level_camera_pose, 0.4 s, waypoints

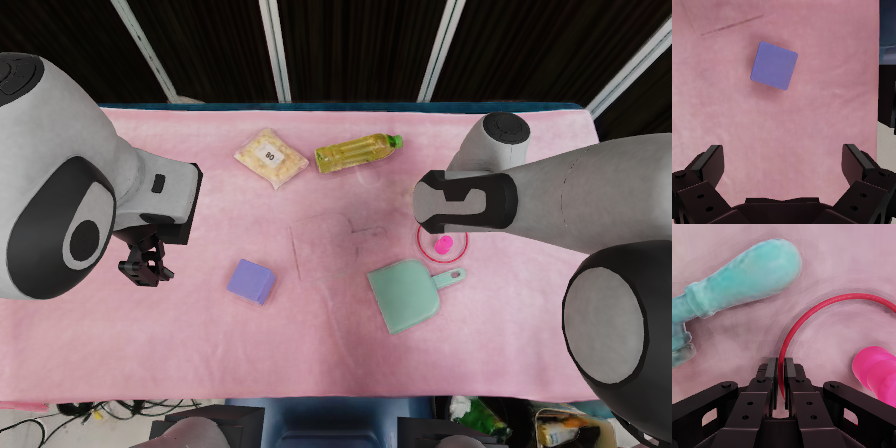R 245 816 347, -2 100 1, -6 0 -100, 5. L -236 545 180, 1 100 -4, -6 -4 -100, 85. Camera 846, 0 93 36, 100 0 0
R561704337498600501494500400005 L441636295501600496494496400085

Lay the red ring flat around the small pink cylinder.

R561706338500600500495500400000
